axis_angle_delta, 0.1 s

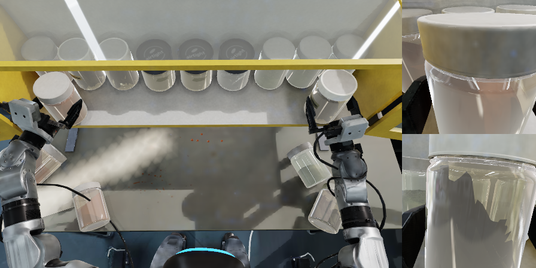R 444 -270 269, 94 24 24, 21 -97 13, 82. L 408 356 266, 96 -27 -7, -27 -96 -1, 79. Camera 90 7 805, 41 3 -91, 6 -100 0

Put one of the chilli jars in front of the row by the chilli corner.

right position: 0.8 1.5 -0.2; rotation: 0.39 -0.88 0.25 3.9; gripper: 5.0
left position: 1.2 -1.2 0.0; rotation: -0.33 -0.86 -0.38 4.0; gripper: 5.0
